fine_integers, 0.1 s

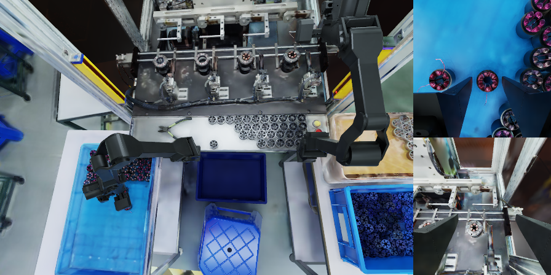R 349 -219 416, 76 2 -64, 2 -100 -1, 86. L -148 557 42, -12 28 -95, 92 40 0, 44. Camera -187 64 1022, 28 11 -95, 3 -99 -11
34928,-21901,41609,-28371,-204,-13198,8584,-14824,55668,4166,-15770,-24014,-2465,4441

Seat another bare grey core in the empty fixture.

34927,-21905,41620,-28374,-216,-13221,8584,-14812,55628,4171,-15759,-24008,-2515,4369
